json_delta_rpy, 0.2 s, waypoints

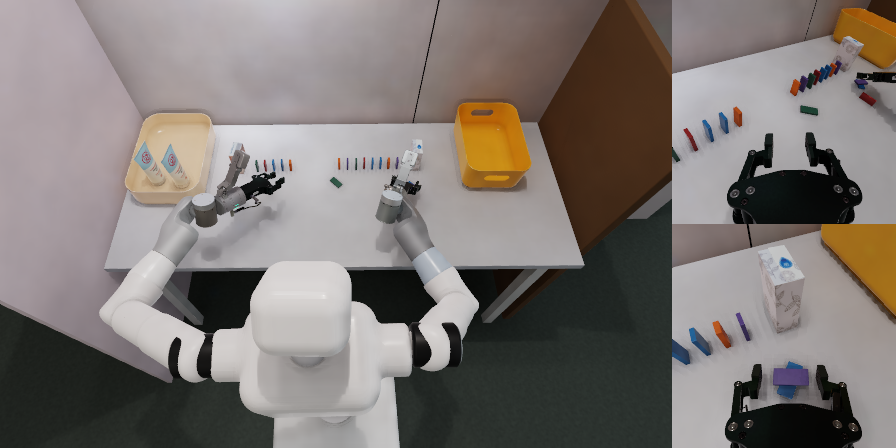R 620 -303 49, 75 -38 -54, -45 -89 0, 59. L 586 125 135, 64 -70 -31, -68 -71 20, 35. Camera -193 -46 1184, 50 -1 -87, -3 -100 -1

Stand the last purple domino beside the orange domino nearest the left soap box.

{"right": {"position": {"x": 0.6, "y": -3.0, "z": -5.5}, "rotation": {"roll": 0.0, "pitch": -0.3, "yaw": 0.1}}, "left": {"position": {"x": 0.3, "y": 0.8, "z": -0.4}, "rotation": {"roll": -0.6, "pitch": 0.0, "yaw": -0.2}, "grip": 0.51}}
